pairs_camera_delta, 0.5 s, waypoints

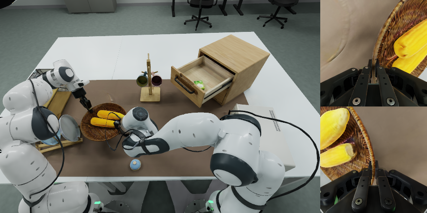R -243 155 942, -47 37 80, 70 70 9, 9. L -462 31 1043, 36 85 40, 67 6 -74, 9. Camera 961, -2 -62 -79

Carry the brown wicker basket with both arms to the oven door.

R: position x=+196 y=-15 z=+8 rotation rx=-1.1 ry=-4.0 rz=-5.6 grip=-9 | L: position x=+178 y=+9 z=-10 rotation rx=+0.0 ry=-4.8 rz=-5.5 grip=-8
